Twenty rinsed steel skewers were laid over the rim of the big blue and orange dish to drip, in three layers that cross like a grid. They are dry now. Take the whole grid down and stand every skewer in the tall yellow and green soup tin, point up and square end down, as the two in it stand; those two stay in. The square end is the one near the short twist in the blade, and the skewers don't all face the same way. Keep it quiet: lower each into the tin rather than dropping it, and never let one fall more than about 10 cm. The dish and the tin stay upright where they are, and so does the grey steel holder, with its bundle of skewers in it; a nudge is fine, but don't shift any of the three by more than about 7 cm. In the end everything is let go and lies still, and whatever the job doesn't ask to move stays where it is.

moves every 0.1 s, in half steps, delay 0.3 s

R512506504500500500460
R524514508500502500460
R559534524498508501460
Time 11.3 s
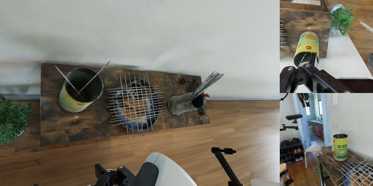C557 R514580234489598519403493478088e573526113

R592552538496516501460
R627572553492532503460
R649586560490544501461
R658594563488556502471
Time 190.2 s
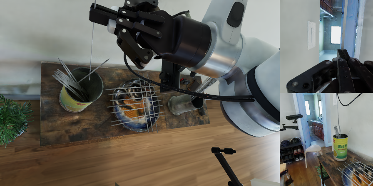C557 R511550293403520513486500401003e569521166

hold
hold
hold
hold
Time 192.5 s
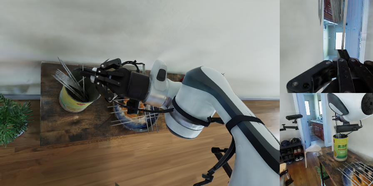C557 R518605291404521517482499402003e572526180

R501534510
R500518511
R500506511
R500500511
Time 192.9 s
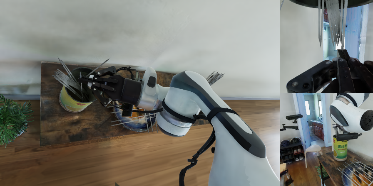C557 R519617291404521517482498402003e574529185

R500500511
R500500511
R500500511
R500500511
R500500511
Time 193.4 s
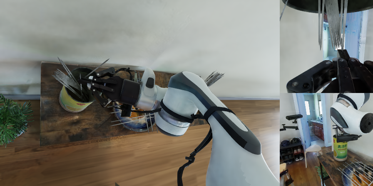C557 R519618291404521517482499402003e574530187

R499500509
R498500505
hold
hold
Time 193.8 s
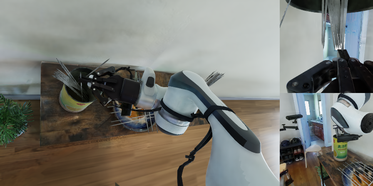C557 R519618292404521517482499402003e574530187

R499496496
R499496496
R499496496
R501498496
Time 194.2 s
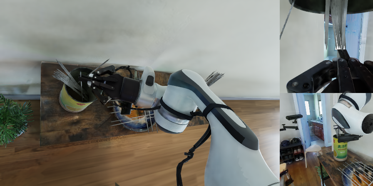C557 R519618293404521517482499402003e574531188

R501498496
hold
hold
R501500497500498500516
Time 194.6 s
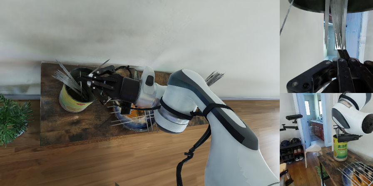C557 R519618293404520517483499402003e574531188

R501500497500498500516
R501500497500498500515
R502500499501500497505
hold
hold
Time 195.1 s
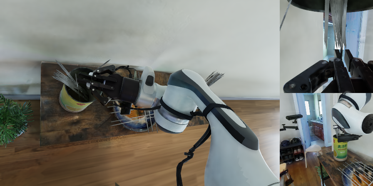C557 R518618292403520517483499401016e574531188

hold
hold
hold
hold
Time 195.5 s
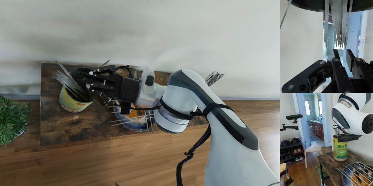C557 R518618292403520517483500401019e574531188

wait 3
R511500488
R520498478
R553500452494502496500
R580502427489502493500
R611508412472508480500
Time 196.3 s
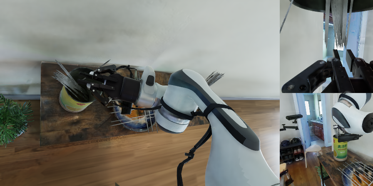C557 R519618292404521517483500401019e574530187

R628512406455514469500
R631518413443522459500
R628526423441528453500
R624538437440534451500
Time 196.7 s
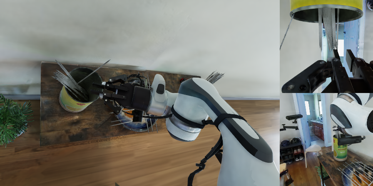C557 R532621285406530516482496402019e575528182

R623548446442538450500
R624560456444542450500
R625568462447546451500
R623574471450550450500
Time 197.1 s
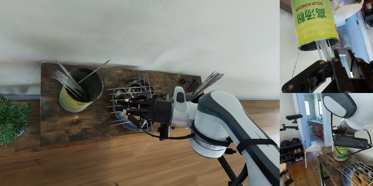C557 R554626276419557515466476409019e575523172

R621580476455552450500
R619584481459554449500
R618588486463556449500
R616598493467558448500
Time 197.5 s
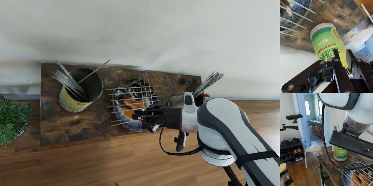C557 R575636271442580513441469426019e575522168

R614608498471560447500
R606618501476558449500
R598626506479556452500
R577624507486544467500
